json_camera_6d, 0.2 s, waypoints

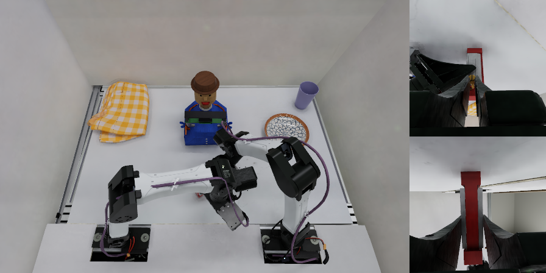R -5 185 905, -57 73 38, 58 68 -44, 32. L 21 201 828, -1 51 86, -80 51 -31, 10. Camera 935, -2 -53 -85
{"right": {"position": [-0.005, 0.185, 0.905], "rotation": [0.579, 0.026, 0.815, 0.584, 0.684, -0.436], "gripper": 0.032}, "left": {"position": [0.021, 0.201, 0.828], "rotation": [0.599, 0.693, -0.400, -0.800, 0.512, -0.312], "gripper": 0.010}}

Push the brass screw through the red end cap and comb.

{"right": {"position": [-0.005, 0.184, 0.905], "rotation": [0.579, 0.025, 0.815, 0.584, 0.684, -0.436], "gripper": 0.021}, "left": {"position": [0.026, 0.202, 0.827], "rotation": [0.586, 0.686, -0.431, -0.810, 0.505, -0.298], "gripper": 0.000}}
